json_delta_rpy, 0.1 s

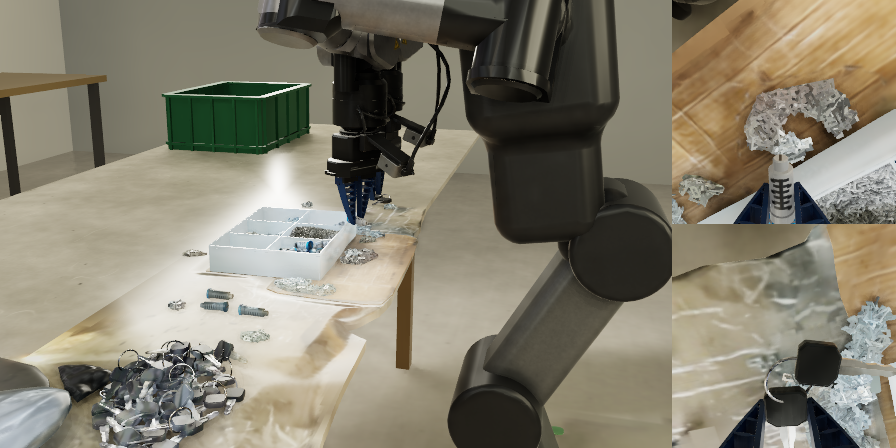R 275 -203 66, -1 0 -100, 18 98 0, 22. L 262 -18 68, -1 0 -100, 51 86 -1, 12. Camera -56 1169 401, 27 -92 -27, -96 -28 0

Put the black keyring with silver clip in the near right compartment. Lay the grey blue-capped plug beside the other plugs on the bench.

{"right": {"position": {"x": 8.1, "y": 12.4, "z": -1.6}, "rotation": {"roll": 0.0, "pitch": 0.1, "yaw": 6.2}, "grip": 0.00}, "left": {"position": {"x": 7.0, "y": 24.9, "z": -0.3}, "grip": 0.00}}
